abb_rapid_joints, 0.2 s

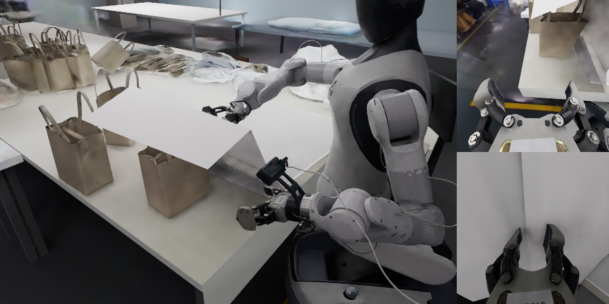R joints -8 -55 -4 -94 85 37 -15, 548 7 173, 56 51 -65, -35 -57 -75, 45. L joints 110 -72 -146 -119 16 -51 -67, 347 443 267, 88 -37 -29, -39 -92 -1, 126. Camera 289 1051 769, 15 -85 -51, -98 -18 0
T_ROB_R: MoveAbsJ [-8.2,-55.4,-4.2,-94.4,84.7,36.8,-14.9], vmax, fine, tool0;
T_ROB_R: g_MoveTo 45.1;
T_ROB_L: MoveAbsJ [110.4,-72.4,-146.3,-119.0,16.3,-50.7,-66.7], vmax, fine, tool0;
T_ROB_L: g_MoveTo 126.2;

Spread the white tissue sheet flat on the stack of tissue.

T_ROB_R: MoveAbsJ [-8.4,-56.2,-4.3,-93.4,84.5,36.5,-14.6], vmax, fine, tool0;
T_ROB_R: g_MoveTo 45.4;
